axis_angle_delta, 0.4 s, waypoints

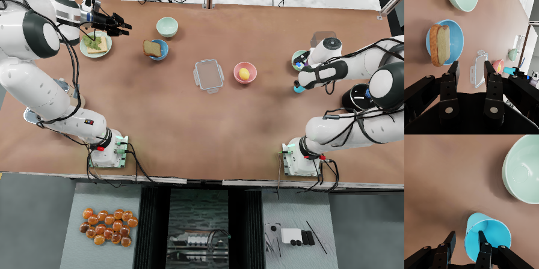R 365 -524 88, 7 -11 -99, 57 -81 13, 41. L 556 430 232, 22 -78 -59, 16 -56 81, 39. Camera -260 12 1116, 28 0 -96, 4 -100 1

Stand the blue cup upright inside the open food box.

right position: -0.3 0.0 -0.2; rotation: 0.00 -0.80 -0.60 0.4; gripper: 4.2
left position: 0.0 0.0 0.0; rotation: -0.65 0.48 -0.58 0.1; gripper: 3.8
